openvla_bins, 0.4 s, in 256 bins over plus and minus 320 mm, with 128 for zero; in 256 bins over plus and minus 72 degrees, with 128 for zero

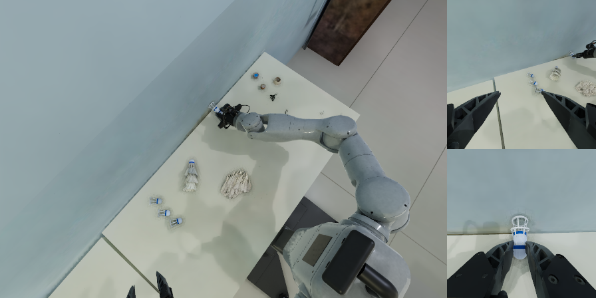R -19 -182 1106, -58 -37 72, 68 -71 19, 22. L -247 425 712, -38 -53 76, 88 -46 12, 79. Camera 1045, 0 -26 -96

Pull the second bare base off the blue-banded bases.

132 127 111 140 115 132 22 128 128 128 128 128 128 255
